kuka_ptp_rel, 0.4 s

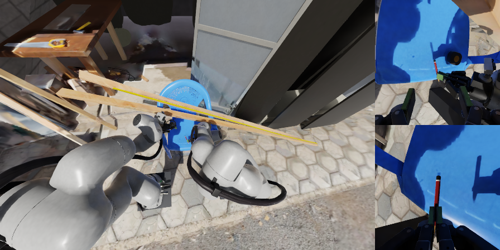R joints 103 39 -62 -155 131 119 -84, 334 -13 46, 19 65 -74, 36 -74 -56, 7. L joints -32 -26 13 -165 -48 156 12, 373 126 234, 21 -49 -85, 15 -84 52, 68. Camera -14 77 1009, 47 -9 -88, -10 -99 5

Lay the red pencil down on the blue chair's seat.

R: PTP_REL {A1 -5.65, A2 -6.22, A3 1.83, A4 -1.90, A5 0.34, A6 -3.14, A7 8.73}
R: GRIP(0.0)
L: PTP_REL {A1 -9.16, A2 7.38, A3 5.73, A4 1.99, A5 -22.64, A6 -0.61, A7 17.25}
L: GRIP(59.1)
